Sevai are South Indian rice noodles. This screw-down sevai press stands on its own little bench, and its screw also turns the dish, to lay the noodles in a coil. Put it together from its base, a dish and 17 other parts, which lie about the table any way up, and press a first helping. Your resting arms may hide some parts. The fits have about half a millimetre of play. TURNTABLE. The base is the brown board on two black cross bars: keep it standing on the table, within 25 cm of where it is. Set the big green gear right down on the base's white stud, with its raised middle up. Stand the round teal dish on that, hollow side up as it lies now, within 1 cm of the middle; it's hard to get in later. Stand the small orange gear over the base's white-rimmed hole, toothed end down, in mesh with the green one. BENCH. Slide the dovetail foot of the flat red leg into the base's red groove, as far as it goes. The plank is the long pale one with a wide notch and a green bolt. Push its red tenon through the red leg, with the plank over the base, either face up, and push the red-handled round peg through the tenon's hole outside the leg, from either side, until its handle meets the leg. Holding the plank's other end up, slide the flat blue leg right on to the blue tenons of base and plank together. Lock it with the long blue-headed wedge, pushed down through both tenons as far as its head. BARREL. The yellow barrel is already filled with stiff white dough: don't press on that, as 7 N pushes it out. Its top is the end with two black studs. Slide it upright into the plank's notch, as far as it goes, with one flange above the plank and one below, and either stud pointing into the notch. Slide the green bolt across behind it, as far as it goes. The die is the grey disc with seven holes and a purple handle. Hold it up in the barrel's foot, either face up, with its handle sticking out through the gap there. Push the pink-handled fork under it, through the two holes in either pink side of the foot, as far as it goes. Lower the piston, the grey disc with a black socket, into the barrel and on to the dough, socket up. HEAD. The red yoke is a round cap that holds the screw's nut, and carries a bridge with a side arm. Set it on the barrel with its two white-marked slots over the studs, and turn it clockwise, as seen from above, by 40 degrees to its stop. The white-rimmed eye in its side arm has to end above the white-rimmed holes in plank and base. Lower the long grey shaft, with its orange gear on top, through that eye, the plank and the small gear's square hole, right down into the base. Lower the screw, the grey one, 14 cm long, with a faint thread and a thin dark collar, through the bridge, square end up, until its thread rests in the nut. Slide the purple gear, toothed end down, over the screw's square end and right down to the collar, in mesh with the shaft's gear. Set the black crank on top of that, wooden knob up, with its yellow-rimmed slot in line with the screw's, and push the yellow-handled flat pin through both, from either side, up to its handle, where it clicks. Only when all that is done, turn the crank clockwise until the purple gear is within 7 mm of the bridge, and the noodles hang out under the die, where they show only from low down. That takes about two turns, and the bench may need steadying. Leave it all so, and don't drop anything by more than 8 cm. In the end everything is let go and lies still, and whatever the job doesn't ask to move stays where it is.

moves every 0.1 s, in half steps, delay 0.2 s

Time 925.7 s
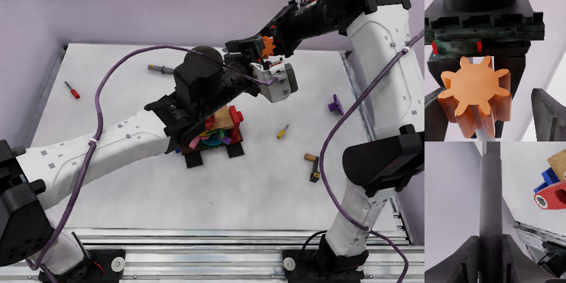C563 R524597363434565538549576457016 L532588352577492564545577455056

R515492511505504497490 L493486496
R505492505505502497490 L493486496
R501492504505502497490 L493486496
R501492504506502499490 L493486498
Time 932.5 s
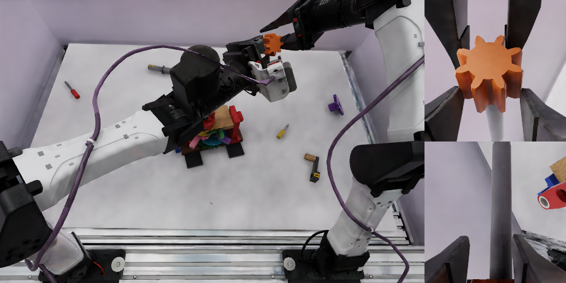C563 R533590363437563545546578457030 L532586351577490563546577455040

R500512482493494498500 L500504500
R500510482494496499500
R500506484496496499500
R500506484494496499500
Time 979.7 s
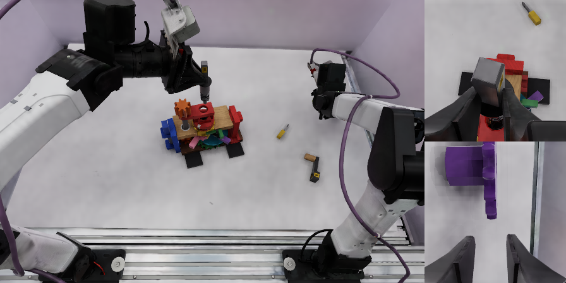C563 R610662367557563552574433501022 L500600344589532533535500406016

L498504500
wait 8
L500508500
L500514500
L500514498
L500520498500500498490
L500524498
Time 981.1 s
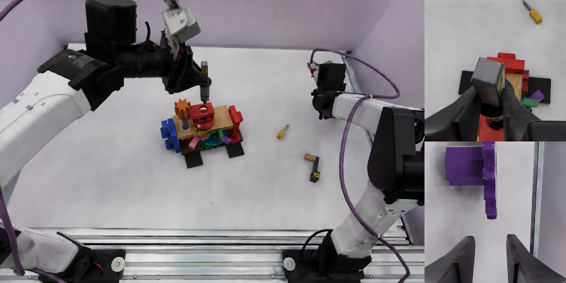C563 R610662367557563552574433501022 L500601344588532534535500406016

L500520498
L500508498
hold
hold
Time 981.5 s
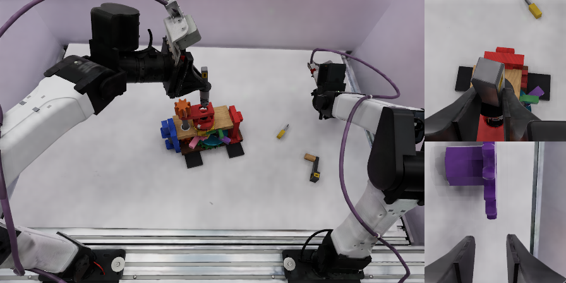C563 R610662367557563552574433501022 L500605344588533533535499406016

L497500497
L497500497
L497496497
L497490497
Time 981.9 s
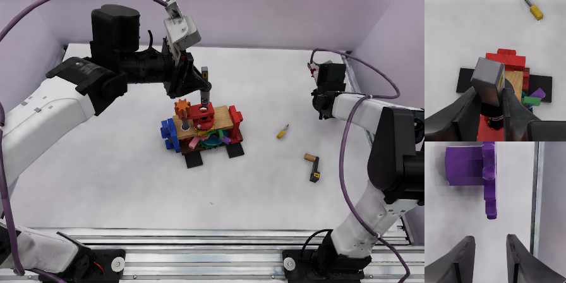C563 R610662367557563552574433501022 L500606344588533533536499407016

L497490497
L499492496
L499492494
L501496496
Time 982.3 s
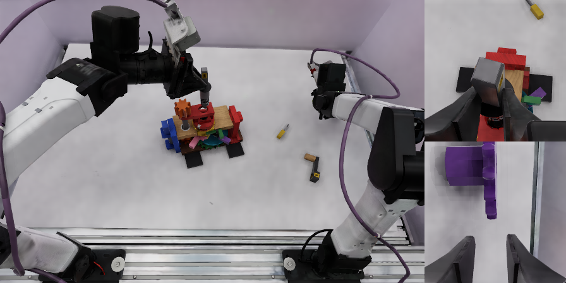C563 R610662367557563552574433501022 L500606345588532534536499407016

hold
hold
hold
hold
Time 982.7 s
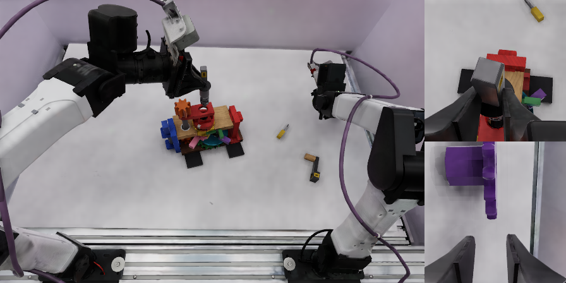C563 R610662367557563552574433501022 L500604344589532534536500407016

hold
L501506496498506500490
L502508493497510503490
L503508495497512505490
L501510498496512507490
L502504508498512507490
L504502516499510506490
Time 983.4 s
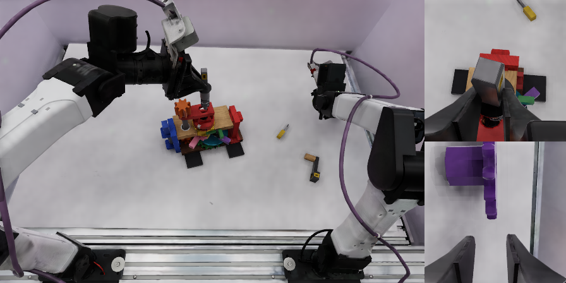C563 R610662367557563552574433501022 L500605343590532531533498406016

L502508516499508506490
L502512510499506506490
L501512506499504504490
L502508508
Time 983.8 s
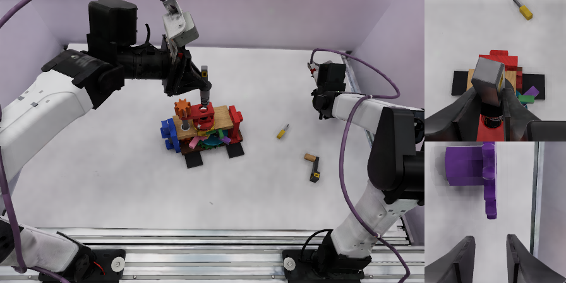C563 R610662367557563552574433501022 L500604343590533527530499404016

L502508510
L502508510
L502508508
L501506506
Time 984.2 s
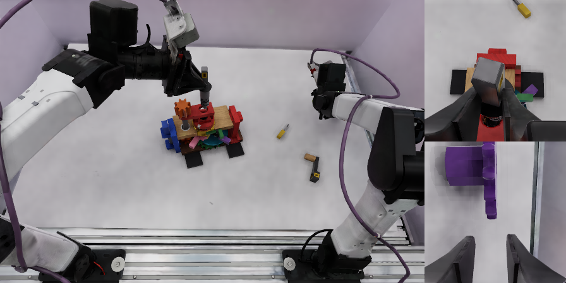C563 R610662367557563552574433501022 L500604343591533526529499404016

hold
hold
hold
hold
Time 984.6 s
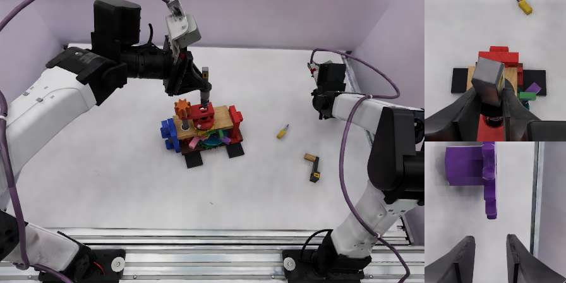C563 R610662367557563552574433501022 L501605344590534526528499404016

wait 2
L500502500
L500506502502500500490
L500510502
L500514502
L500518502
L500524502
L500528502502500500490
L500526502
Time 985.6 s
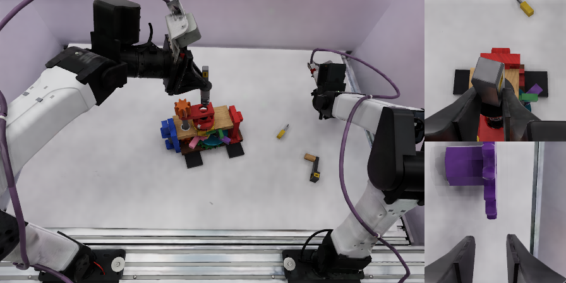C563 R610662367557563552574433501022 L501605345590534526528499404016

L500530502
L500532502
L500534502
L500530500
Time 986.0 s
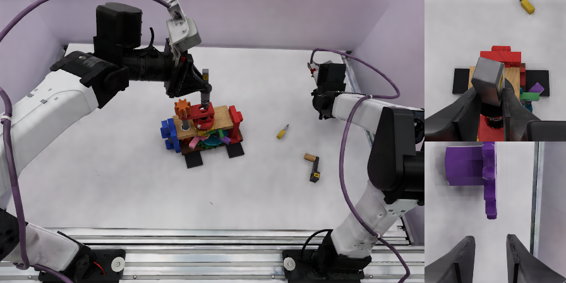C563 R610662367557563552574433501022 L501608345590534526528499404016

L500528500
L500530498
L497530497500500500490
L497530497
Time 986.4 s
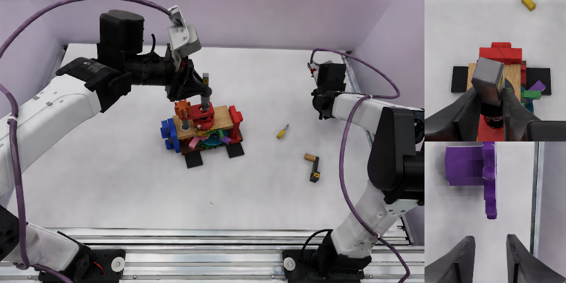C563 R610662367557563552574433501022 L501611345590534526528499404016

L497528495
L497528495
L497528495497498505490
L497528495495498505490
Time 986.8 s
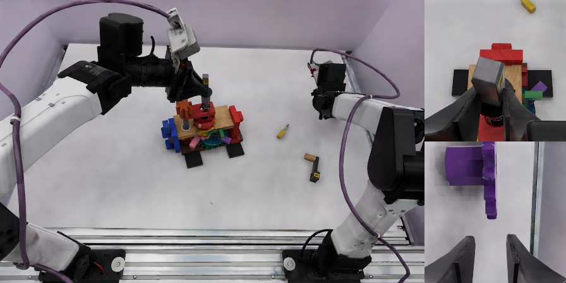C563 R610662367557563552574433501022 L501611345591532525527500404016

L497528495495498505490
L497528495495498505490
L497528495495498505490
L495526497495496505490
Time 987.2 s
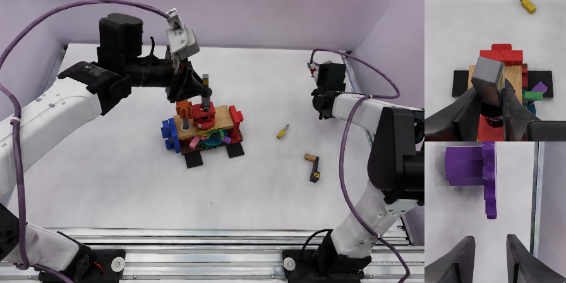C563 R610662367557563552574433501022 L501611345592531525526501404016

L496526499493496506490
L496520501493496504490
L496520501493498504490
L496518501493498504490
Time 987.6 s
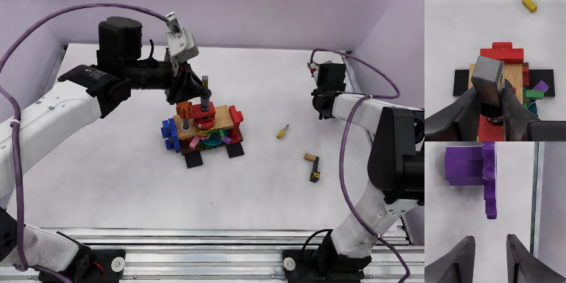C563 R610662367557563552574433501022 L501612345591531526527502404016

L498518499493498504490
L498518499493498504490
L498518499493498504490
L496518501493498504490
L498518499493498504490
L498518499493498504490
L498518499493498504490
L496518501493498504490
L498498500497498503490
L498478500498500500490
L500462500
L502438501
L506404501511504495490
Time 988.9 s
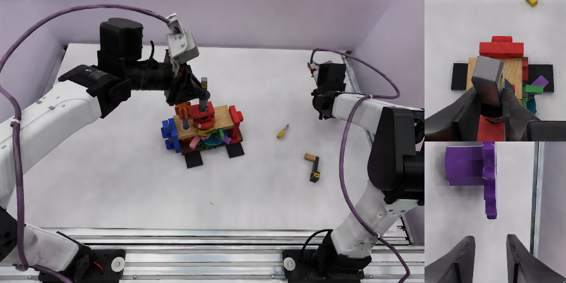C563 R610662367557563552574433501022 L500615344590535526528499404016

L506388499513508495490
L506384499514510497490
L504394499510512500490
L505418497510510498490
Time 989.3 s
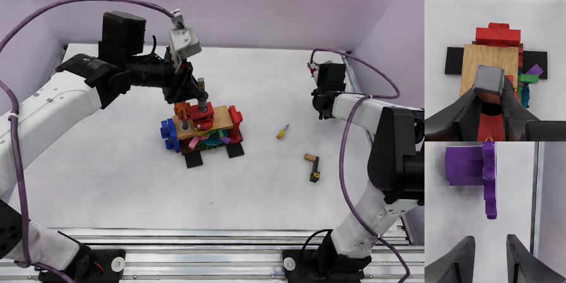C563 R610662367557563552574433501022 L499613345588541525530495405015

L505434495511510495490
L507442494513508493490
L508436500516508490490
L511434501518506487490
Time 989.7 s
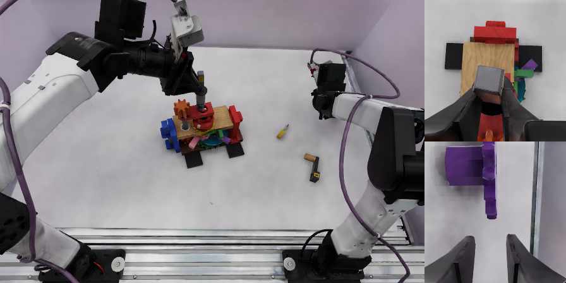C563 R610662367557563552574433501022 L498609344586545522528494404015

L511434501517506485490
L511438501515506486490
L510442500516506488490
L510452498512506489490
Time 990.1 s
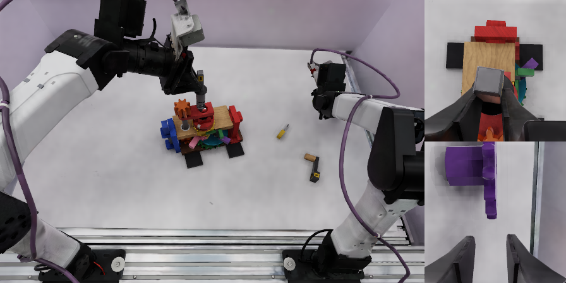C563 R610662367557563552574433501022 L498608344586545522527495404015

L507468496508504492490
L503480497505502495490
L501486498
L500490498
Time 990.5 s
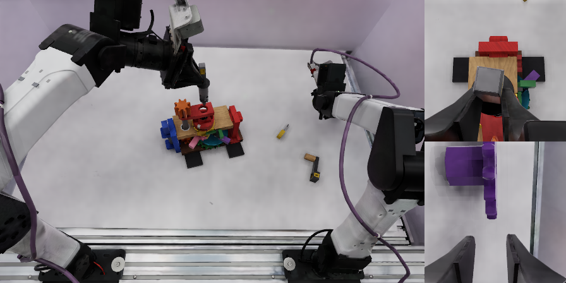C563 R610662367557563552574433501022 L500603345589541522525498403015

L498492499
hold
hold
L500506500
